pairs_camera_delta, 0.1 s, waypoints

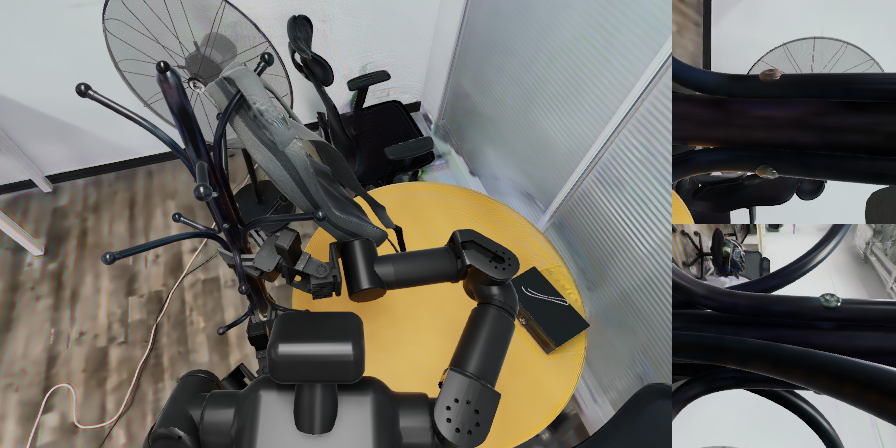R -221 35 864, -91 -37 20, 42 -77 48, 59. L -204 213 1126, -21 -76 62, 98 -20 8, 33. Camera 1334, -2 -55 -83

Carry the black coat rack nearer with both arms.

R: position x=+0 y=+6 z=+13 rotation rx=-1.5 ry=-0.2 rz=+0.3 grip=+13 | L: position x=+0 y=+7 z=+7 rotation rx=+0.2 ry=-1.4 rz=+0.8 grip=+13
